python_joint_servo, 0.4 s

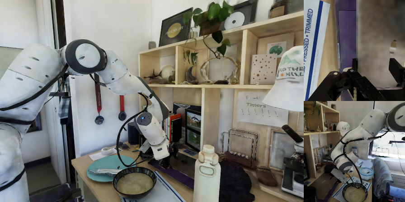R joints -2 28 2 -117 113 179 -26, 638 -77 75, 57 3 -82, 82 2 57, 56. Camera 70 -559 502, 65 75 -13, 75 -66 -1
arm.servo_j([-0.031, 0.491, 0.027, -2.034, 1.968, 3.128, -0.460])
arm.gripper.move(0.056)

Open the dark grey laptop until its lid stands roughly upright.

arm.servo_j([-0.075, 0.373, 0.093, -2.052, 1.721, 3.156, -0.228])
